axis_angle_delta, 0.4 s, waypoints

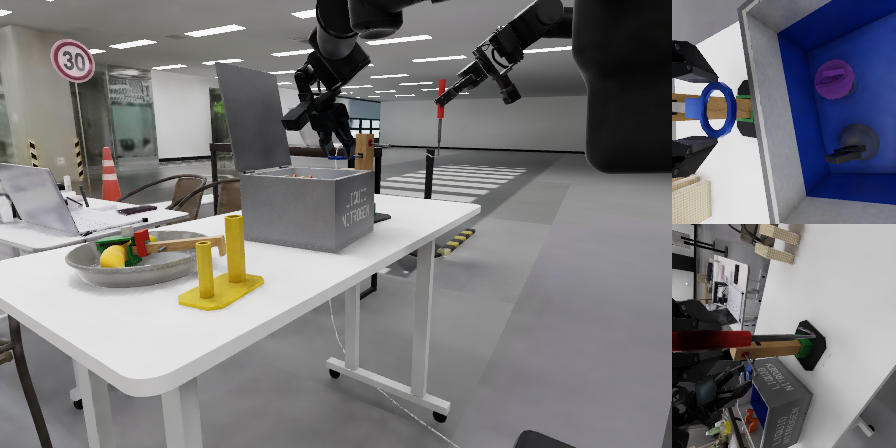R 403 -245 320, 62 45 -64, -58 82 1, 18. L 561 1 185, -1 -48 -88, 100 -3 0, 52. Camera -48 826 240, 59 -78 -23, -80 -60 0

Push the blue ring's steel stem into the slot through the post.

right position: 0.0 0.0 0.0; gripper: 0.4
left position: -0.1 -1.5 0.0; rotation: -0.64 -0.76 -0.08 0.1; gripper: 3.8
